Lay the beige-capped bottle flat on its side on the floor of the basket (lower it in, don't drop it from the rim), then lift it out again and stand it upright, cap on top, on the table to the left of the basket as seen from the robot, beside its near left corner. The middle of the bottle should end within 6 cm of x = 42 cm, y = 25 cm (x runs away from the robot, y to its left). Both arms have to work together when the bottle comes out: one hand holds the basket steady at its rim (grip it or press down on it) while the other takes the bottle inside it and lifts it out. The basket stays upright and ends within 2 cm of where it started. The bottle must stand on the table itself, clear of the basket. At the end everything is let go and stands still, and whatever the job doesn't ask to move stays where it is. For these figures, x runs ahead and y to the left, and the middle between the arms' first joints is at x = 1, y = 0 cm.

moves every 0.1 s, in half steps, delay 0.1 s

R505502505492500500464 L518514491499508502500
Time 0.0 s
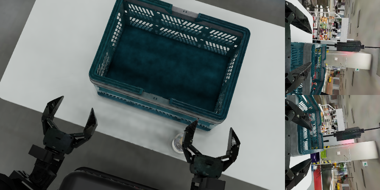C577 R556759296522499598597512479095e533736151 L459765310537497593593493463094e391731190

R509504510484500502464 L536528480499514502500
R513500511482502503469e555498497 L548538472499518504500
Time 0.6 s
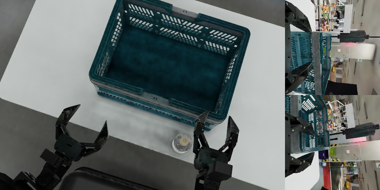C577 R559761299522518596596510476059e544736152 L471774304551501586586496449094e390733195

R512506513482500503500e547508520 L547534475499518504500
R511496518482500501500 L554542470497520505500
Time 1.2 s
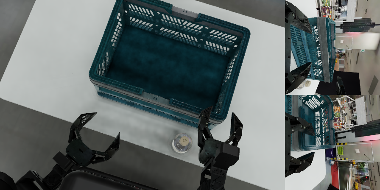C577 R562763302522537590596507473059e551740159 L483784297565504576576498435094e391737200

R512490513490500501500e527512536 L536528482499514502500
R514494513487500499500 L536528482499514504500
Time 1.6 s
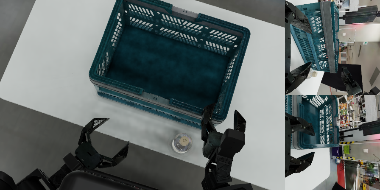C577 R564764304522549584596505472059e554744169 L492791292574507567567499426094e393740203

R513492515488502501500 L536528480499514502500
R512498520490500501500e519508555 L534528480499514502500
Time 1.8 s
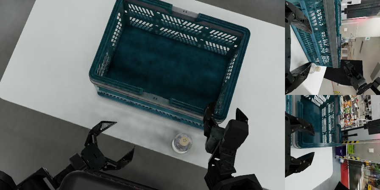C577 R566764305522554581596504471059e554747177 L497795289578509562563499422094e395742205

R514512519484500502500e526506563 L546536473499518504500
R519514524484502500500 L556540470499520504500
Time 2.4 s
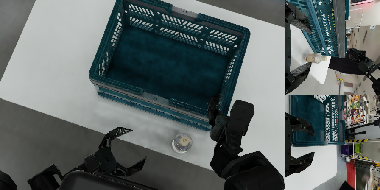C577 R569768311522565573595502470059e557749193 L509805281587513548548500412094e401746211

R508524514492500500500 L536526482499512504500
R503520518494500502500 L531524483499512502500e509510533
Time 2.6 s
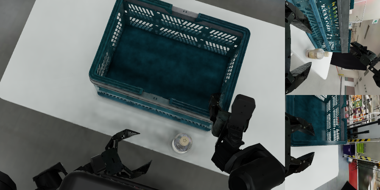C577 R570771312521568570595501470059e561747195 L514808279589515542543500410094e403748214

R505526519e528490517 L532524481499514502500e510510537
R503526518494500500500e533488514 L531524483499512504500
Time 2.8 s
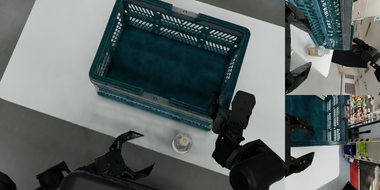C577 R570773314521569569595502469059e563747197 L517811277591516538539500408094e404749217

R503524512494500500500 L527520484499510502500
R501512512 L520514488500508500500
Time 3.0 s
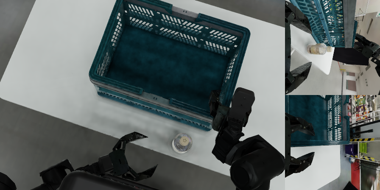C577 R571776316521570568595501469059e565746198 L520813276592517535535500406094e406750219

R503514510498500501500 L507506496
R503514510496500499500 Le494500514
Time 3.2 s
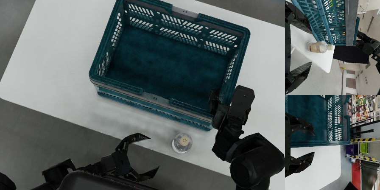C577 R571777317521571567595501469059e566746199 L522814275593517533533500406094e407751220

R503512510 Le490498515
R503510510e515492508
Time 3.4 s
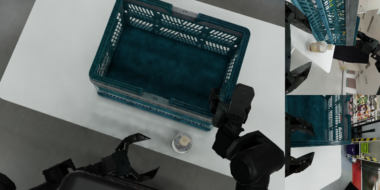C577 R572779318521572566595500469059e566745200 L522814275593517533533500406094e407751221

R501512510498500501500e516492506
R502514508
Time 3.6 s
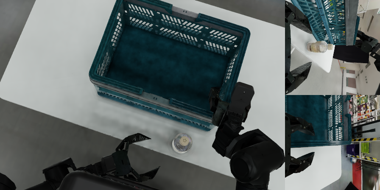C577 R572780319521572566595500469059e567745201 L522814274593517532533500406094e406751222

R500510506498498501500
R501506504498498501460
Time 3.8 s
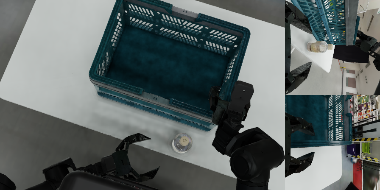C577 R572781319521573565595500469059e568744202 L522814274593517532533500405094e406751222

R501500502500500500460
R498500501500500500460
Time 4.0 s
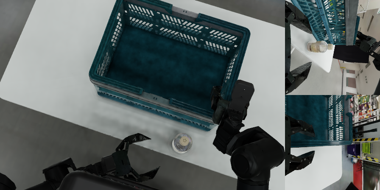C577 R572781320521573565595500469041e569744202 L522814274593517532533500405094e406751222

R498500499500500500477
R499502498500500500489
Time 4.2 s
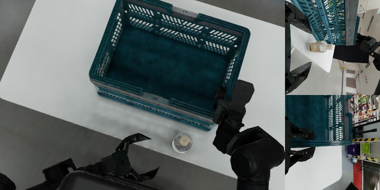C577 R572781320521573565595500469020e569744202 L522814274593517532533500406094e406751222

R502502499500500500491
R502502499498500501491
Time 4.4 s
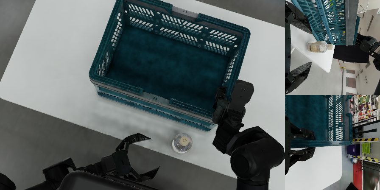C577 R572781320521573565595500469019e568744202 L522814274593517532533500406094e406751222

R502502499498500501491
hold
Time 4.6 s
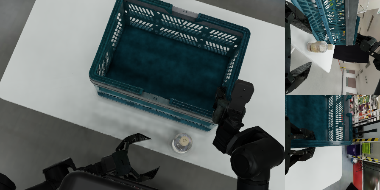C577 R572781320521573565595500470019e569744202 L522814274593517532533500406094e406751222

hold
hold
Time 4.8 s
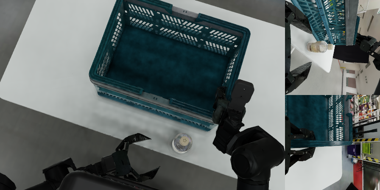C577 R572781320521573565595500470019e569744203 L522814274593517532533500406094e407751223

hold
L521506507
L539512514501498502500
L558514521501496502500
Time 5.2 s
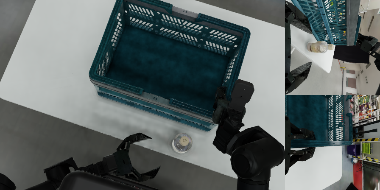C577 R572781320521573565595500470019e569744203 L524815276593517533533500406094e409751223

L565518524
L541510514e531508531
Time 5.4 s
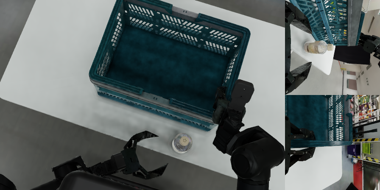C577 R572781320521573565595500470019e569744203 L530817278592518534535500406094e414753225

L540510516501498502500e530506535
L552520517
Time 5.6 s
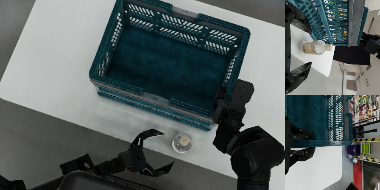C577 R572781320521573565595500470019e569744203 L534818280592518535536500407094e419754228

L544508511
L528508511
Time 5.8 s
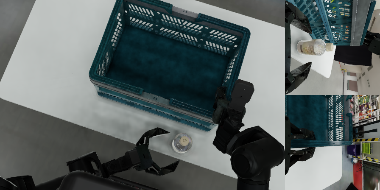C577 R572781320521573565595500470019e569744203 L540819281592518535536500407094e423754231

L528514511499498502500
L524502506500500500460e519500524
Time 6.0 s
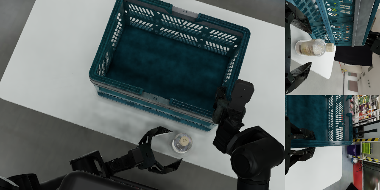C577 R572781320521573565595500470019e569744203 L542821283591519536536500407094e426754232

L510500499500500500460e503500518
L499504498501502502460
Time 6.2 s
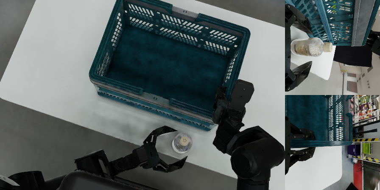C577 R572781320521573565595500470019e569744203 L544821283591519536537500407082e428754234

L501500496500502500473
L501500498500500500489
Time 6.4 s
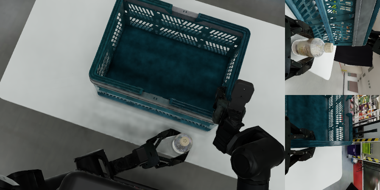C577 R572781320521573565595500470019e569744203 L544821283591519536536500407057e428754235

L502500499500500500492
L502500499500500500493
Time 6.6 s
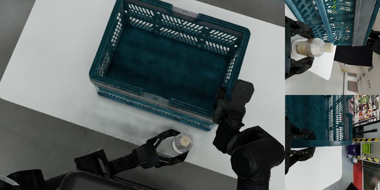C577 R572781320521573565595500470019e569744203 L544821283591519536536500407054e428754235

L502500499500500500494
L500500500500500500494
L498478499500500500504
L495458497
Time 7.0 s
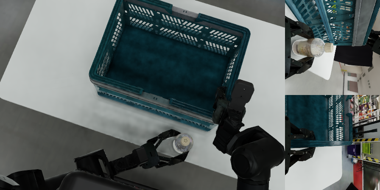C577 R572781320521573565595500470019e569744203 L544821283591520536536500407053e427754235

L487422497499504504500
L480402501498508507500e392482507
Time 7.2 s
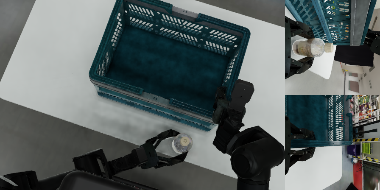C577 R572781320521573565595500470019e569744203 L542817282591522535535500407053e420754234

L466386512501512510500e389472527
L458392512500518516500
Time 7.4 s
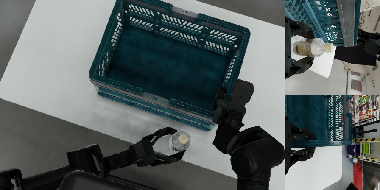C577 R572781320521573565595500470019e569744203 L539809283591527531532501405053e409752235

L450390516498518517500
L448392523498518517500
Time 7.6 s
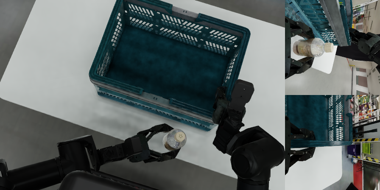C577 R572781320521573565595500470019e569744203 L533800283590535525526501403053e399748239

L448394523499518519500
L449396525500518521500
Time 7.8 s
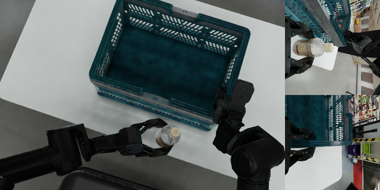C577 R572781320521573565595500470019e569744203 L527791285589543518519501402053e392743244

L449396525499518519500
L449396527501518518500
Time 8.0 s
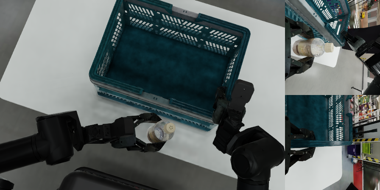C577 R572781320521573565595500470019e569744203 L521782286585551510512500401053e388739251

L456410527502516516500
L465420524504512513500
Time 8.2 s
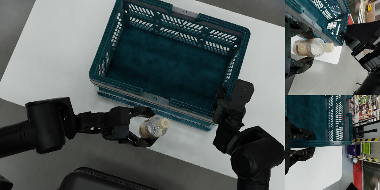C577 R572781320521573565595500470019e569744203 L516773288582558504505499400053e386735258

L481456516502506508500
L499478511
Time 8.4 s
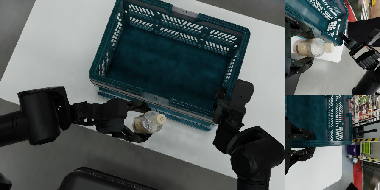C577 R572781320521573565595500470019e569744203 L512767290579561501502500400053e386732263

L502496499
hold
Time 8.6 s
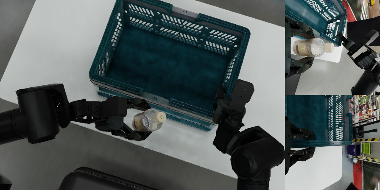C577 R572781320521573565595500470019e569744203 L512766291579562501501501400053e386732264

L502496499
L502496501
L502496499
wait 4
L495484514507502504500
L490468525513504511500
